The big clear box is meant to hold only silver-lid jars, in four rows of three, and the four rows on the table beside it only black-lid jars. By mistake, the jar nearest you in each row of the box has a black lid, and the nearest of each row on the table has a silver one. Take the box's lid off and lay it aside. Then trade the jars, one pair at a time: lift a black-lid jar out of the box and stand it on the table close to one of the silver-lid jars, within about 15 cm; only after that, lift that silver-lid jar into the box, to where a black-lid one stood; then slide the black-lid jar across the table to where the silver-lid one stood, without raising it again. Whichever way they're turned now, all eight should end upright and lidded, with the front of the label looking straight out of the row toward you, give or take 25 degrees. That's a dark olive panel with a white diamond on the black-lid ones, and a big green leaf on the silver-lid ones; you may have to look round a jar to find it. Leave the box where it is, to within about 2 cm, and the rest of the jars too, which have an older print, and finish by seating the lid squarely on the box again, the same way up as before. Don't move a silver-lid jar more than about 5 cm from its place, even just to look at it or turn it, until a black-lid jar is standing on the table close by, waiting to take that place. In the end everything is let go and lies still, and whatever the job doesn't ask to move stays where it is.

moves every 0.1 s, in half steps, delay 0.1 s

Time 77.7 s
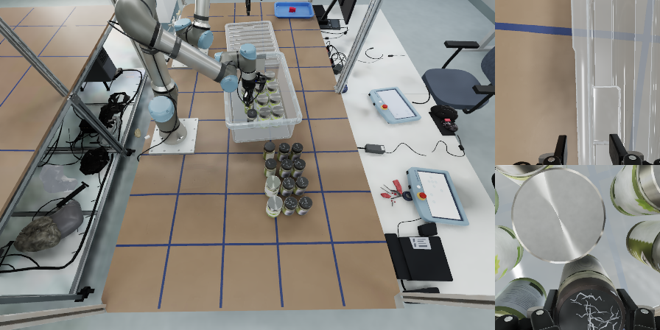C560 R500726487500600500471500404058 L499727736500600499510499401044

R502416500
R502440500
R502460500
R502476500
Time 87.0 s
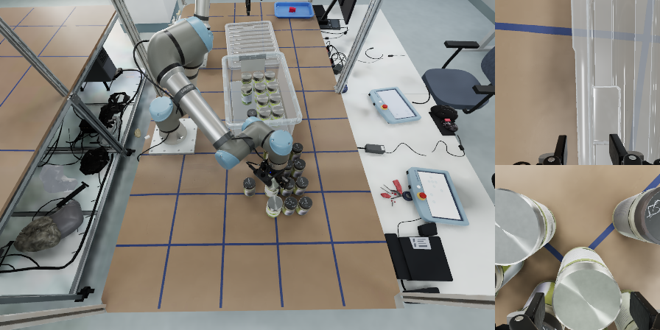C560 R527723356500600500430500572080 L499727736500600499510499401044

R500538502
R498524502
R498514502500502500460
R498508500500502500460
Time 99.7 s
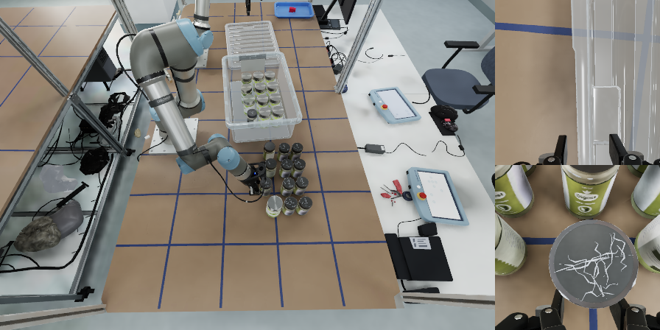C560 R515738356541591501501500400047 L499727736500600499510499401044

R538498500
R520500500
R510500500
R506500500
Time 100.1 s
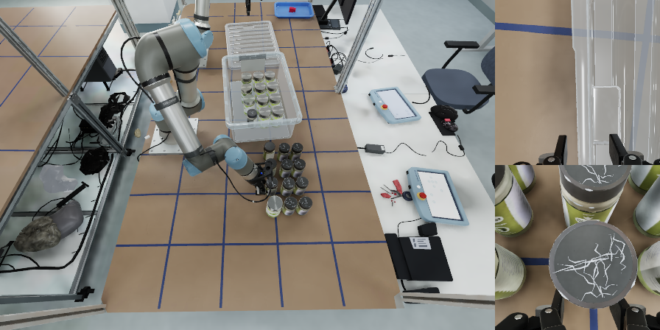C560 R520738356541591501501500400047 L499727736500600499510499401044

hold
hold
hold
hold
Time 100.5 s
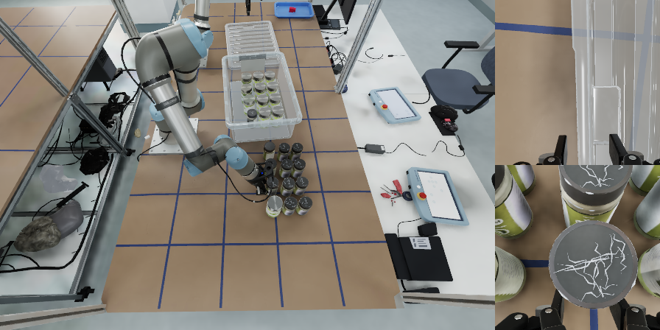C560 R521738356541591500501500400047 L499727736500600499510499401044

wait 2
R486496500
R472492500
R472476500
R478460500
R484416500500500512500
R490376500500500524500
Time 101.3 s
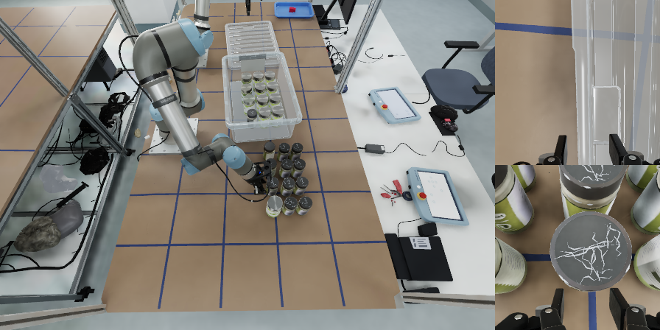C560 R518736356540592501501500400047 L499727736500600499510499401044

R490336520498500534500
R490308544498500542500
R483316596498500546528
R477332638498500548528
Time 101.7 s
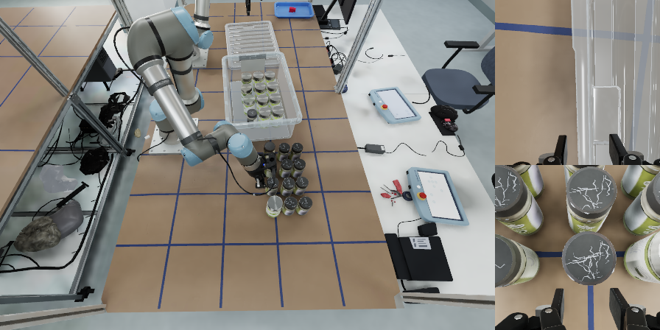C560 R517719358528596501501500400047 L499727736500600499510499401044

R472370678498500548528
R468402704498500548527
R468436722498500536513
R466460730498500526500
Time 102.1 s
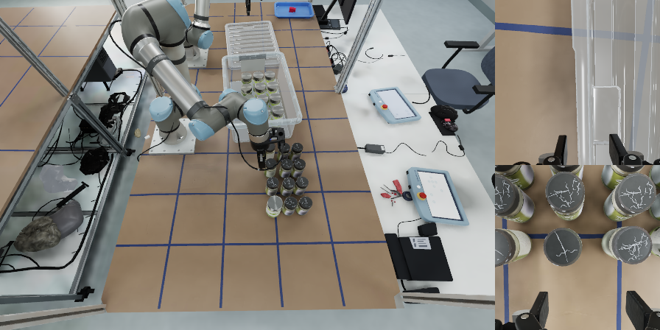C560 R515702378509600501500501400075 L499727736500600499510499401044

R468478736498500514500
R466490738500500508500
R466496740
R466498740
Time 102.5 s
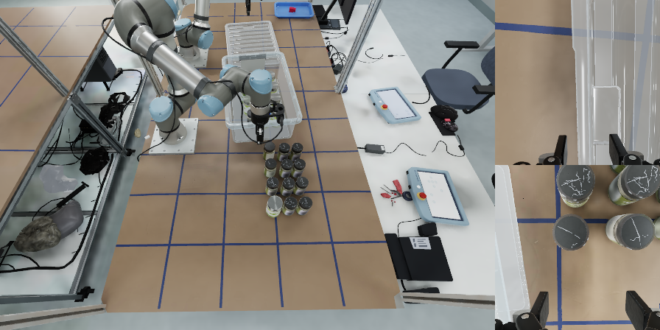C560 R512699406500600500500500400074 L499727736500600499510499401044

R466500740
R466500740
R466520730
R468538718
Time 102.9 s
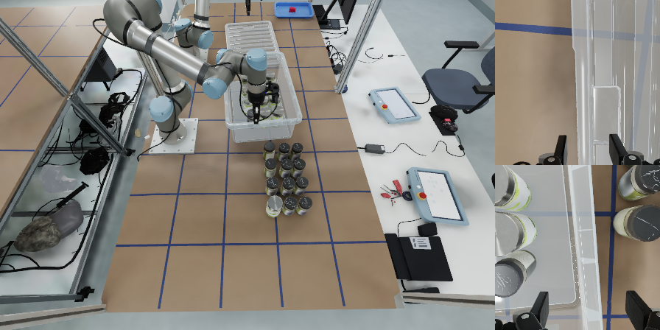C560 R508698435500600500500500400074 L499727736500600499510499401044

R474568674
R479592632
R485592584
R488582550
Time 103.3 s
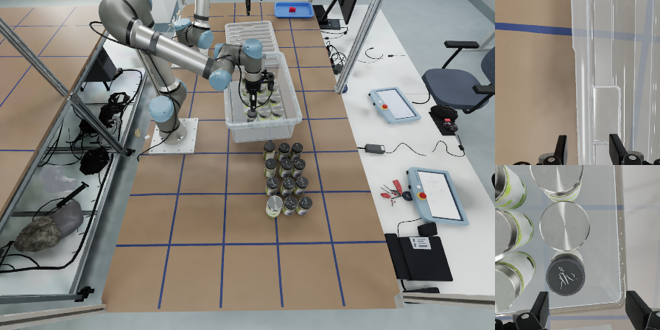C560 R506705457500600500500500400074 L499727736500600499510499401044

R492558526
R494536512
R496520506
R498512502
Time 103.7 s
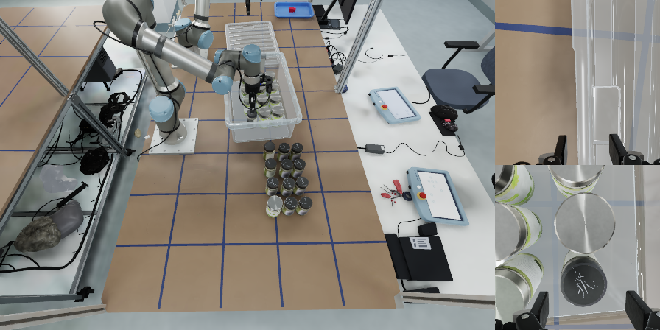C560 R505713462500600500500500400074 L499727736500600499510499401044

R498506502
R498504500
hold
hold
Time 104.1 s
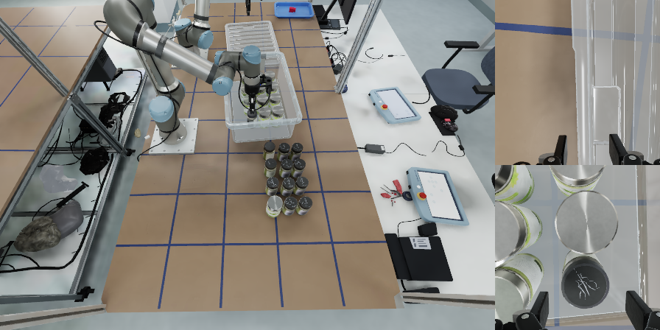C560 R504714462500600500500500400074 L499727736500600499510499401044

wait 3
R500516500
R502534500
R502564500
R502590500
R500588500
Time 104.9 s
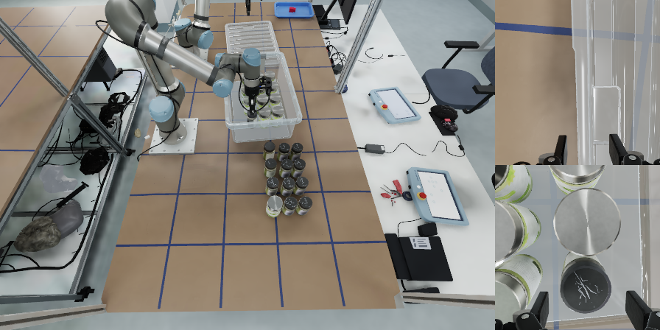C560 R504718462500600500500500400074 L499727736500600499510499401044

R500578500
R498554500
R500534500
R500518500500500500460
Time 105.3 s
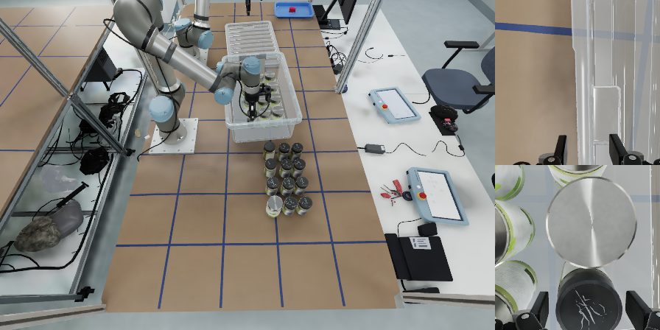C560 R505727462500600500500500400074 L499727736500600499510499401044

R500508500500500500460
R500502500500500500460
hold
R500484500500500500460
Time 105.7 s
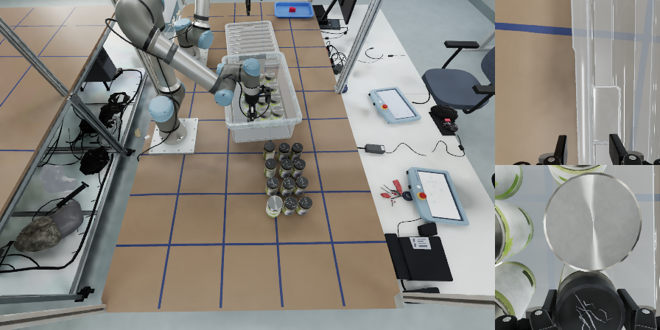C560 R504728462500600500500500400058 L499727736500600499510499401044

R498462500500500500460
R500430500500500500460
R502404500500500498460
R502406500
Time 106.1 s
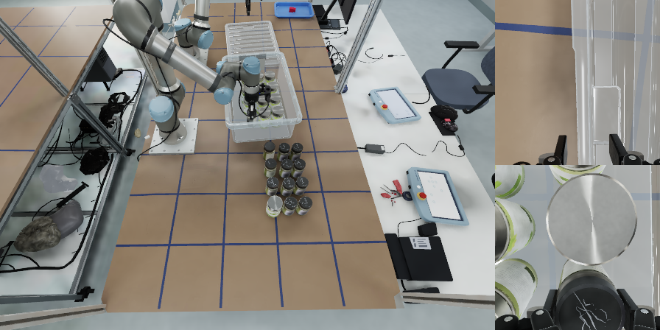C560 R504725462499600500500500400058 L499727736500600499510499401044

R502416500
R502440500
R502462500
R502476500
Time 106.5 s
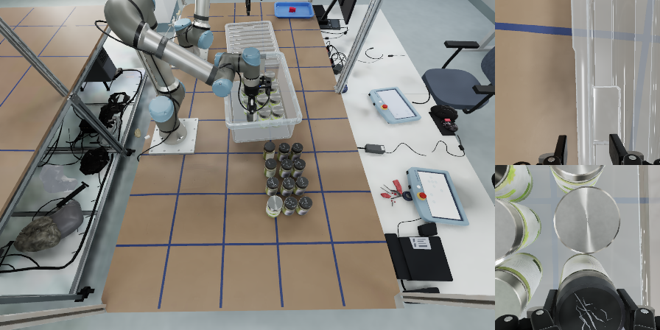C560 R504715462500600500500500400058 L499727736500600499510499401044

R502486502
R502492502
R502494502
R502496500
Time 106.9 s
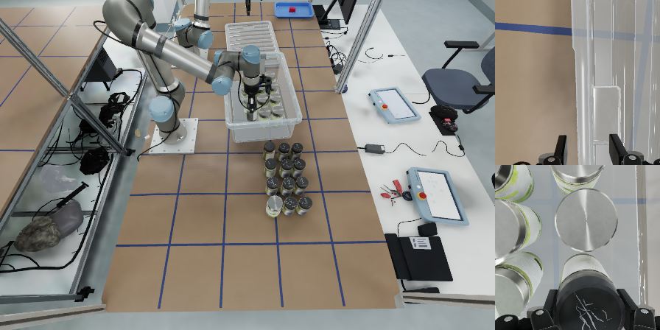C560 R504714462500600500500500400058 L499727736500600499510499401044

hold
hold
hold
hold
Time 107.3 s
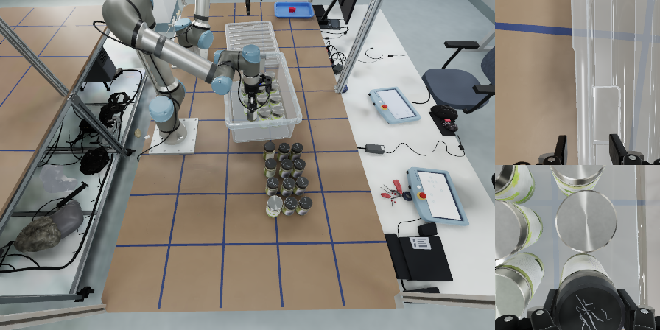C560 R504713462500600500500500400058 L499727736500600499510499401044

hold
R500484500
R500468500
R500422496500498500490
R500380492
R500340474500492500490
R498310456500488500490
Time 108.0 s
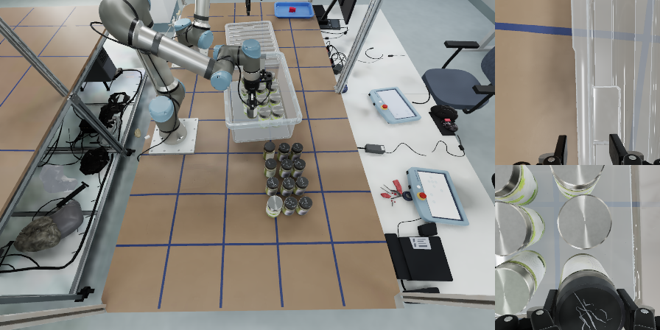C560 R504705462500600500501500400058 L499727736500600499510499401044

R497326420500478500490
R495348390500470500490
R493396348500460500490
R492436314500450500490
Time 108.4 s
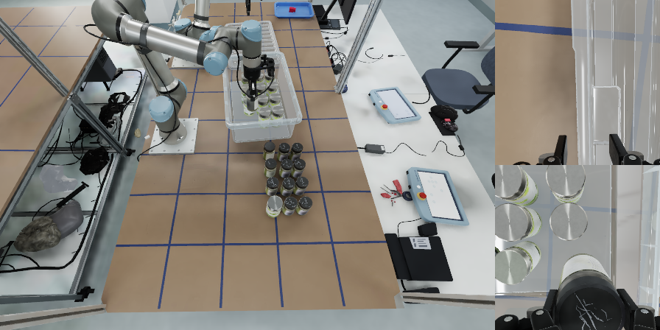C560 R505684453500600500509500400058 L499727736500600499510499401044

R492466290498444500490
R492484274498440500490
R492492266500438500490
R492498262500438502490
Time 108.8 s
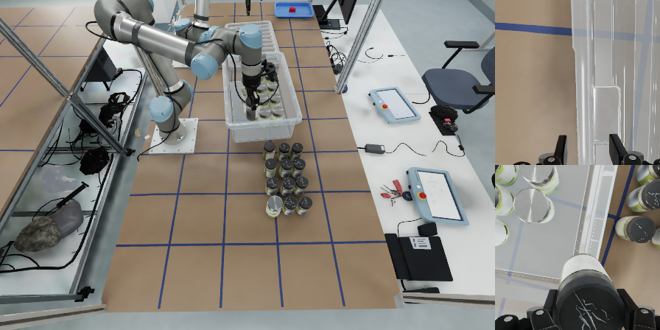C560 R504678429501600500531500405058 L499727736500600499510499401044

R492500260500438502490
R492502260500438502490
R492504260500438500490
R492508260500436500490
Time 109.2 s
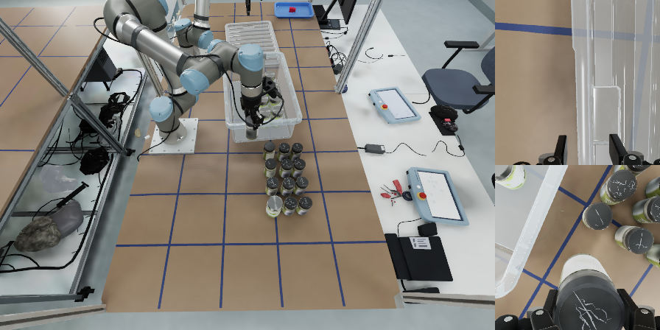C560 R504678400500600500554500416058 L499727736500600499510499401044

R492520260500436500490
R492532260500438500490
R492556266500440500490
R492576274500440500490
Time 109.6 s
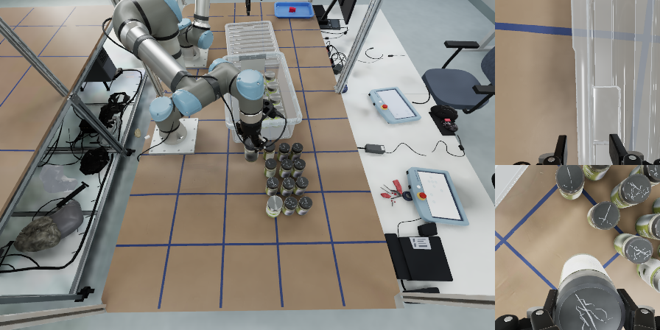C560 R503680372500600500574500433058 L499727736500600499510499401044

R492610292500446500490
R492636308500450500490
R494668340500458500490
R495690368500466502490
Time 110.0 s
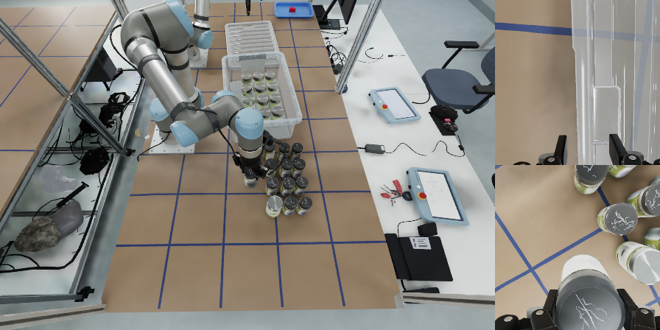C560 R502691346500600500588500452058 L499727736500600499510499401044

R495692404500474502490
R495692436502482502490
R496662462502488502490
R496634480502494500490
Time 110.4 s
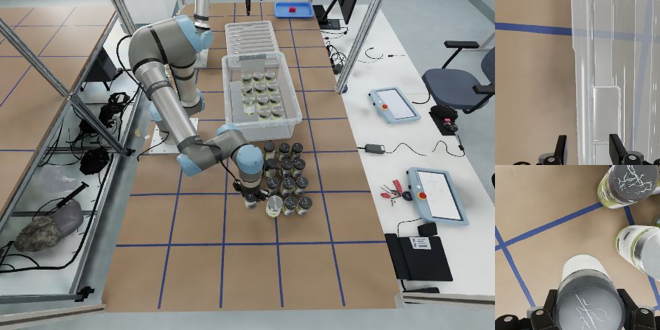C560 R502713333500600500593500463058 L499727736500600499510499401044

R496600490
R496576496
R498550500
R498532502
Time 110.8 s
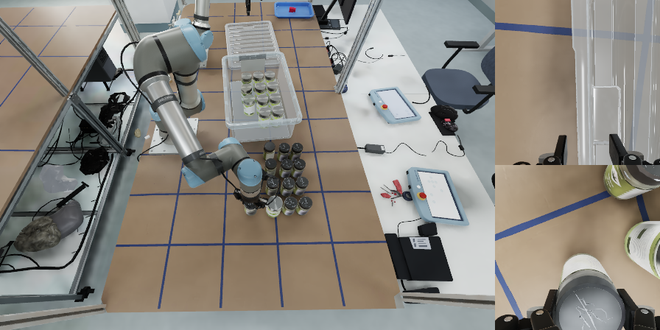C560 R502726331500600500594500465058 L499727736500600499510499401044

R498520502
R498512502
R498508502
R498506502
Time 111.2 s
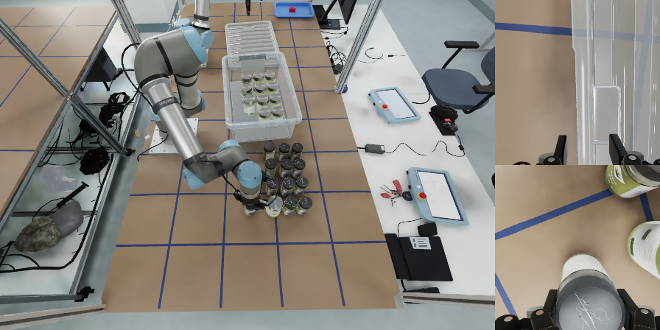C560 R502728331500600500594500465058 L499727736500600499510499401044

R498504502
hold
hold
hold
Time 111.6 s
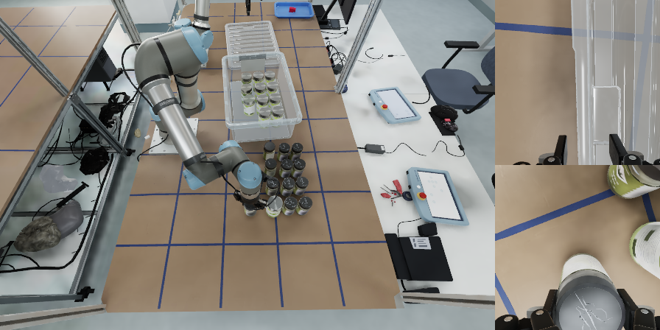C560 R502729331500600500594500465058 L499727736500600499510499401044

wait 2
R500498498498500500517
R500498498498500500517
R500496498498500500517
R500496500500500500517
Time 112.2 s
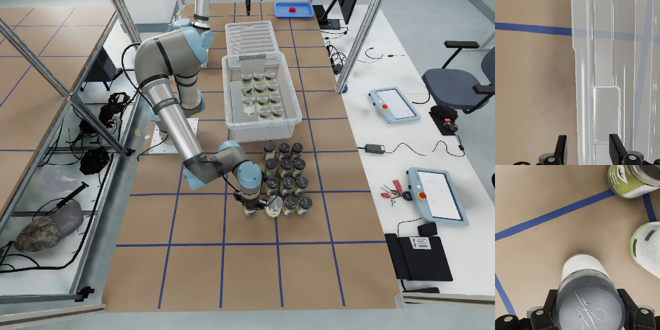C560 R501729331500600500594500465060 L499727736500600499510499401044

R502482500500500500512
R502470500
R506440500500496500500
R510412500500490500500
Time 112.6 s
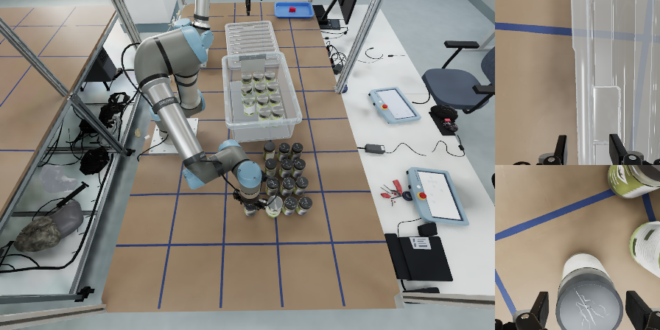C560 R501728331500600500594500465074 L499727736500600499510499401044

R528408502500466500506
R546410502500444500506
R572434503500408500506
R594456503500382500506
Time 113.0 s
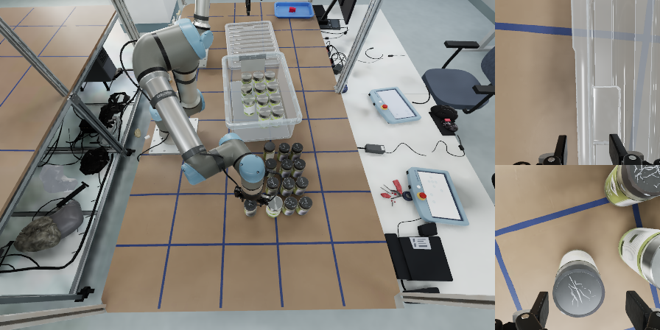C560 R504718331500600500597500476077 L499727736500600499510499401044

R608476505500364500500
R614490505500356500500
R606496505500368500500
R594500505500382500500
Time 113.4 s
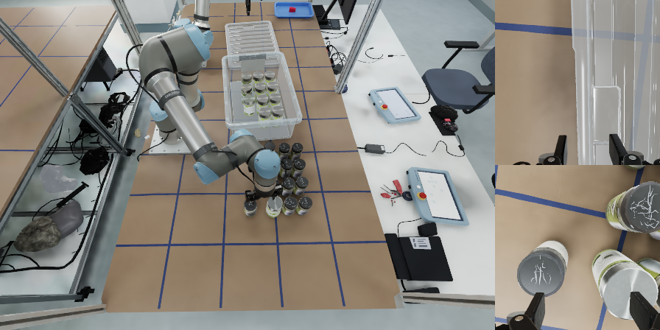C560 R516713331500600500596500529080 L499727736500600499510499401044

R574502503500410502500
R556504501500432502500
R536504502500456502500
R520504500500474500500
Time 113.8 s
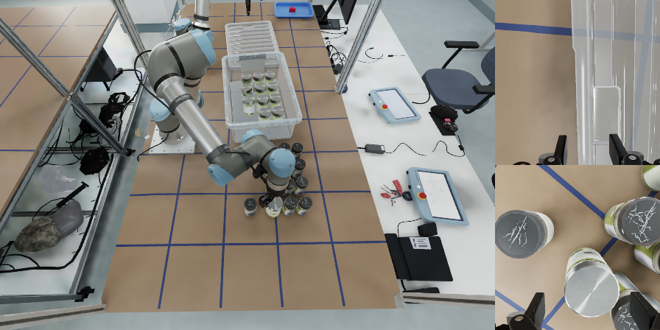C560 R526713332500600500576500565080 L499727736500600499510499401044

R510504500502486500500
R506504500502494500500
R504502500
hold
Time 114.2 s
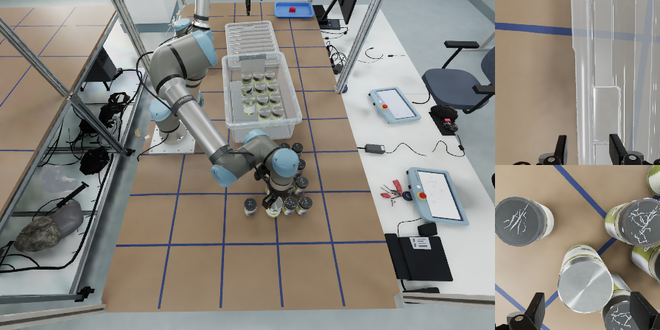C560 R528713332500600500570500571080 L499727736500600499510499401044

hold
hold
hold
hold
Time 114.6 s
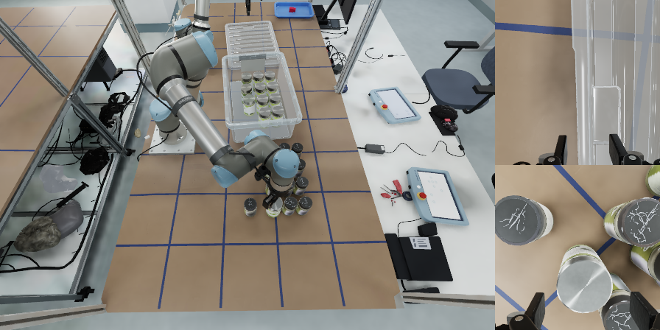C560 R528713332500600500570500571080 L499727736500600499510499401044

hold
R500512500
R500522498
R500550498
R500576498
R500584500
R498586500
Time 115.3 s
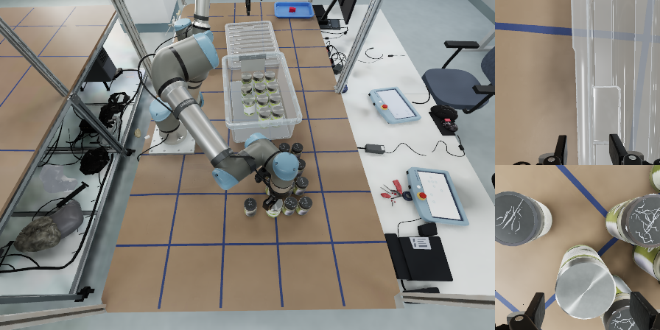C560 R528718331500600500570500571080 L499727736500600499510499401044

R498572500
R498558502
R498538502
R498524502
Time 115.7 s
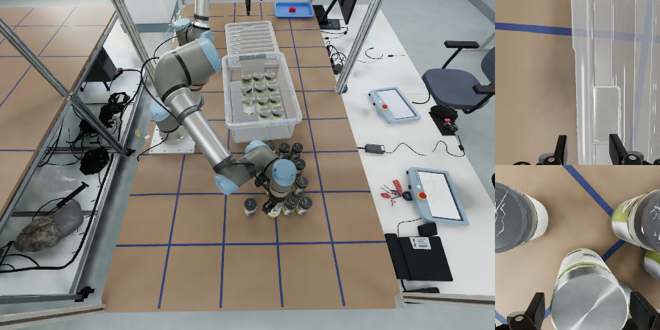C560 R528727331500600500570500571080 L499727736500600499510499401044

R498512502500500500460
R500506500500500500460
R500502500500500500460
R500498500
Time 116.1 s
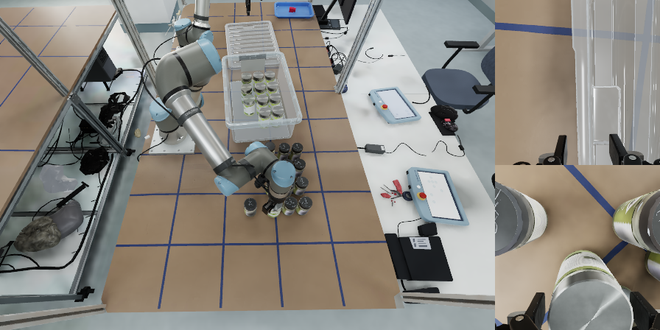C560 R528729331500600500570500571073 L499727736500600499510499401044

R500480500500500500460
R498460502500500500460
R498428502500500500460
R500398498
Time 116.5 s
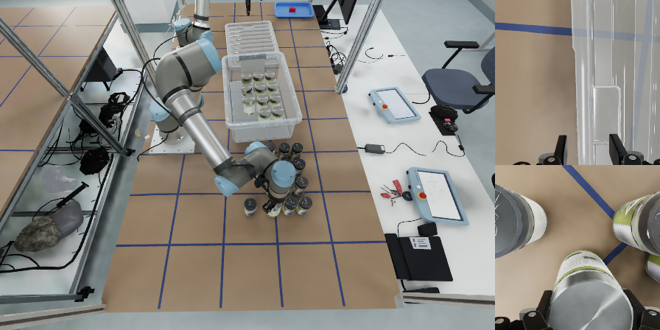C560 R528729332500600501570500571067 L499727736500600499510499401044

R502398498
R502408498
R500434498
R500454498
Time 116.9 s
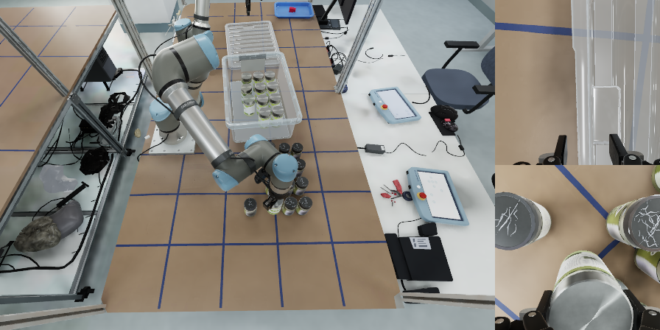C560 R528718332500600501570500571067 L499727736500600499510499401044

R500470498
R500480498
R500484498
R500486496
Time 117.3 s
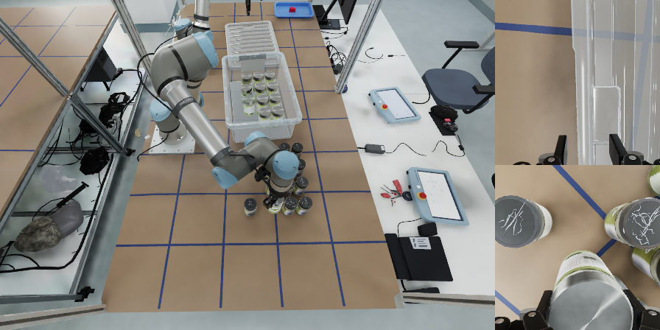C560 R528715332500600501570500571067 L499727736500600499510499401044

R500488496
R500492498
R500496498
hold
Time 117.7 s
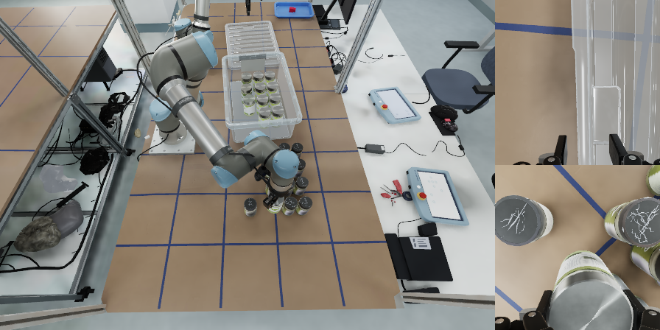C560 R528714332500600500570500571067 L499727736500600499510499401044

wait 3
R500486502
R500470502
R498424516500506500490
R496382528500510500490
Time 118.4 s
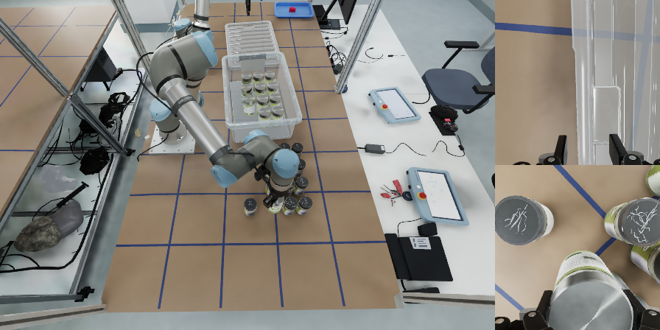C560 R528712332500600500570500571067 L499727736500600499510499401044

R489352564500524500490
R483334598500536500490
R475346640500550500490
R470362672500562500490
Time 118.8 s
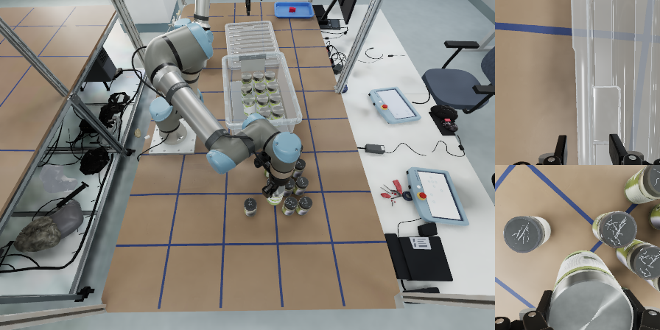C560 R527696338500600500576500565067 L499727736500600499510499401044

R464394700500572500490
R460422716500578500490
R456448726500582500490
R454468732500584500490
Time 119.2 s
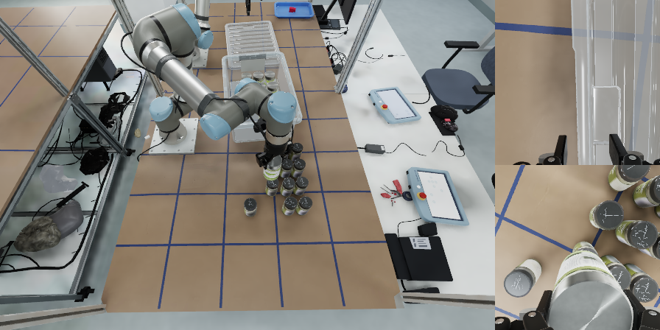C560 R523681360500600500591500541067 L499727736500600499510499401044

R452482736500586500490
R452492738502586500490
R454498738500588500490
R454500738502588500490
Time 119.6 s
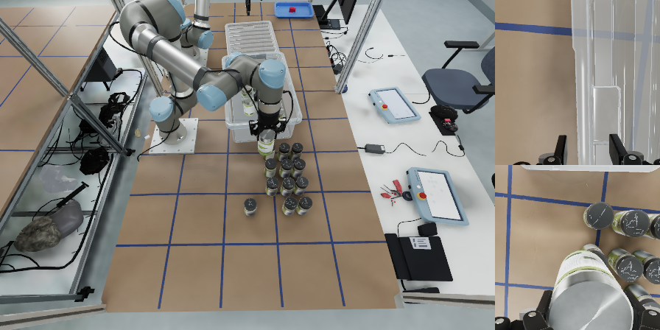C560 R518678389500600500600500506067 L499727736500600499510499401044

R454502738500588500490
R452502738500588500490
R452504738500588500490
R450506739500588500490
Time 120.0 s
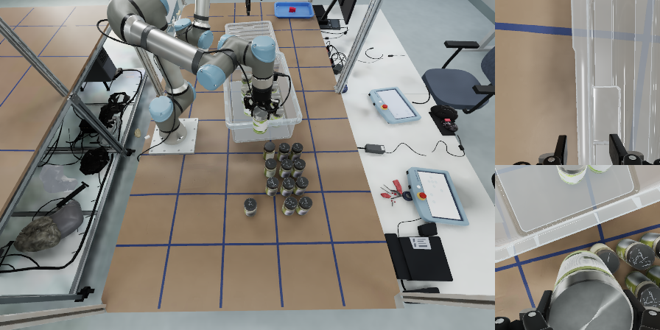C560 R513678417500600500595500470067 L499727736500600499510499401044

R452526732500584500490
R454548726500582500490
R460596690500570500490
R466636656500558502490
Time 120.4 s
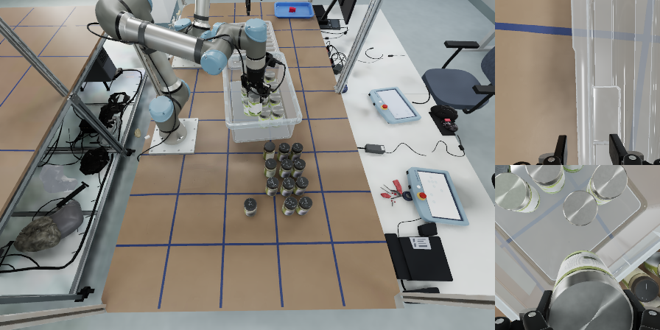C560 R508680446500600500579499438067 L499727736500600499510499401044

R475676606500540502490
R483706566502524502490
R488708536500514502490
R492700518500506500490
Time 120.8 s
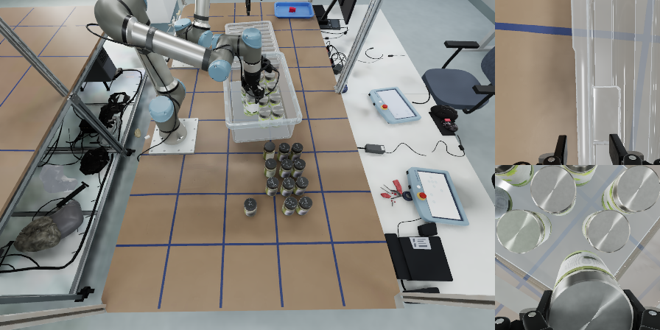C560 R505699460500600500565500424067 L499727736500600499510499401044

R494666510
R494636504
R494600502
R494576502
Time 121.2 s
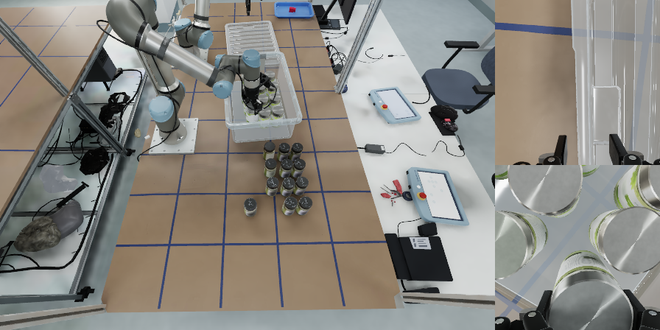C560 R505720462501600500564499423067 L499727736500600499510499401044

R496550502
R496532502
R496518500
R496510500
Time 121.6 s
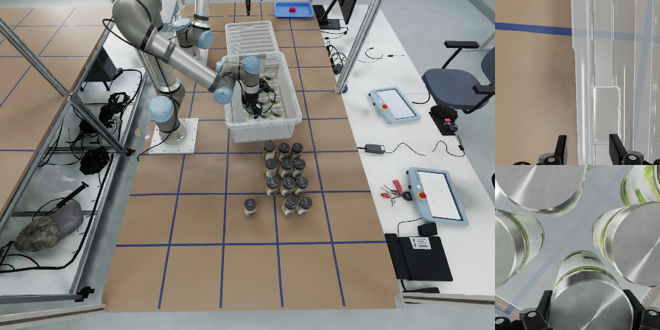C560 R504726462501600500564499423067 L499727736500600499510499401044

R496506500
R498504500
hold
hold
